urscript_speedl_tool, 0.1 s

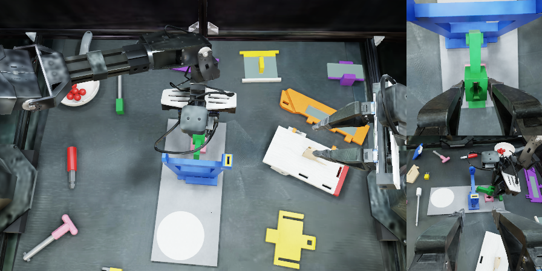R 175 562 198, -87 49 11, 12 -2 99, 34. L -18 796 300, -3 90 -44, -100 0 7, 26. Camera 868, -1 94 35, 100 1 0

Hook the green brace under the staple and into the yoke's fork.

speedl(in_tool([0.000, 0.000, 0.000, 0.00, 0.00, 0.00]), a=5) # right
rq_move(105) # right
speedl(in_tool([-0.008, -0.006, 0.025, -0.01, -0.21, 0.04]), a=5) # left
rq_move(255) # left
